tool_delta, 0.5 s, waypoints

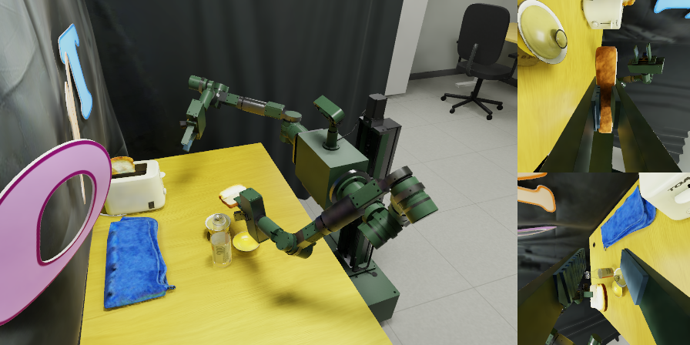R -268 650 1134, -26 45 -85, -8 87 49, 41. L -66 739 911, -48 21 85, -18 -97 14, 10. Base. Head 0 32. Camera 922, 0 56 83, 100 0 0

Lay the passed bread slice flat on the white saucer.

R591523528450524459499 L493402444514480513498 B500500500 E500499
